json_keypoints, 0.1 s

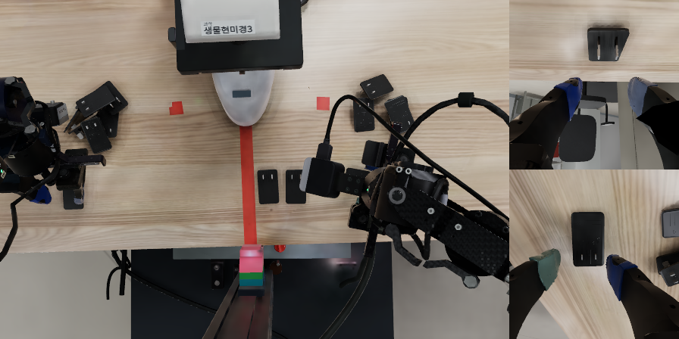R 167 -165 37, 8 0 -100, 97 -23 8, 40. L 157 265 36, -52 -2 -86, 4 -100 0, 40. Camera 154 -29 714, 6 3 -100, -2 -100 -3
{"right": {"points": [156.7, -164.5, 156.7, 137.4, -158.0, 34.7, 195.9, -171.8, 39.6]}, "left": {"points": [219.2, 267.6, 139.2, 158.5, 234.7, 36.5, 156.2, 295.0, 36.3]}}

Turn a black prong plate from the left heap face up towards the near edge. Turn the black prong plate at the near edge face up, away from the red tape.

{"right": {"points": [151.7, -193.8, 165.3, 136.3, -169.3, 44.9, 194.8, -183.7, 49.7]}, "left": {"points": [219.3, 275.7, 161.2, 172.7, 236.1, 53.5, 161.8, 295.9, 53.4]}}
